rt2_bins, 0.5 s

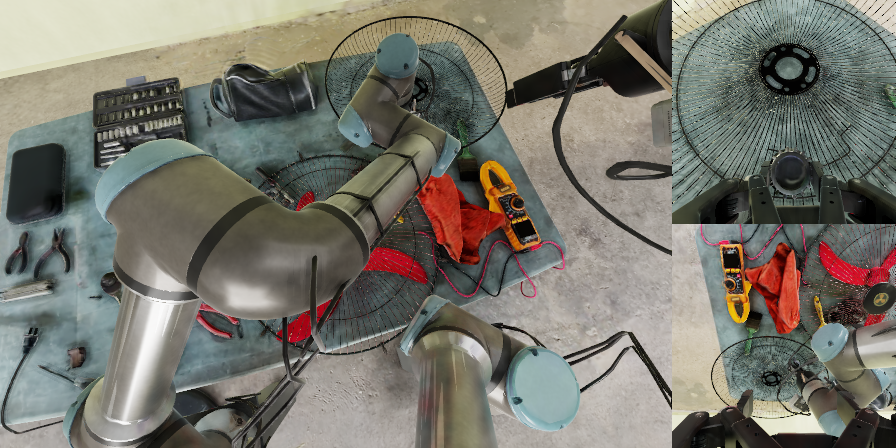R 378 -335 425, 48 3 -88, -3 100 2, 87. L 649 -286 57, 25 -23 -94, -66 -75 1, 45. Camera 148 4 757, 33 -8 -94, -25 -97 0

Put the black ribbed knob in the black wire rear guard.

0 128 128 128 128 128 128 1 128 128 120 128 128 128 241
